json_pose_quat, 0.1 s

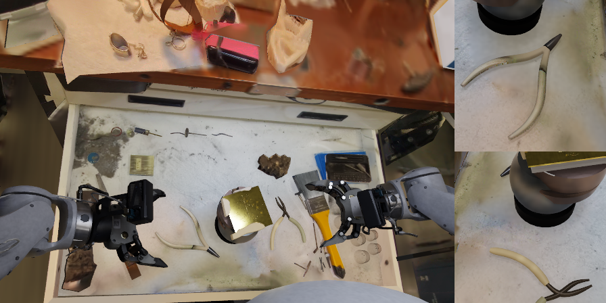R 265 -150 133, -17 94 -29, 98 18 3, 120. L 232 145 113, 2 -94 -35, -99 -8 14, 121. Camera 136 207 854, 33 -23 -92, -1 -97 24
{"right": {"position": [0.265, -0.150, 0.133], "rotation": [0.452, -0.508, -0.622, -0.389], "gripper": 0.120}, "left": {"position": [0.232, 0.145, 0.113], "rotation": [0.428, 0.628, -0.529, 0.378], "gripper": 0.121}}

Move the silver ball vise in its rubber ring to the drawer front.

{"right": {"position": [0.267, -0.144, 0.123], "rotation": [0.456, -0.507, -0.625, -0.381], "gripper": 0.121}, "left": {"position": [0.233, 0.135, 0.107], "rotation": [0.420, 0.633, -0.523, 0.386]}}
